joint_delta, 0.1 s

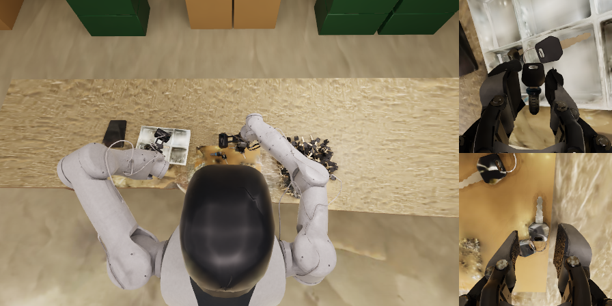R joints -16 -72 10 -59 -32 -49 60, 495 -50 29, -1 30 -95, 100 3 0, 39. L joints -36 -63 79 -109 -35 38 1, 458 360 75, 55 28 -78, -29 -81 -50, 24. Camera 68 -20 1160, 33 1 -94, 0 -100 -1

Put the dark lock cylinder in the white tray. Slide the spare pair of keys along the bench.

R525537505434563531563501 L525500493515499504510476
